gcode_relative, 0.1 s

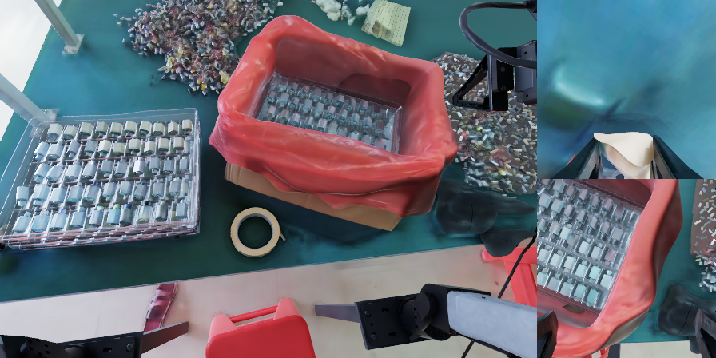R 280 -358 309, 47 -1 -88, -1 -100 1, 98. L 232 498 29, 10 -22 -97, 86 51 -3, 37. Camera 63 0 547, 44 -10 -89, -12 -99 6

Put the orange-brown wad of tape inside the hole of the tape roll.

T2 G91 G1 X0.0 Y-1.1 Z18.6 A0.6 B-0.5 C-3.4 S35.6
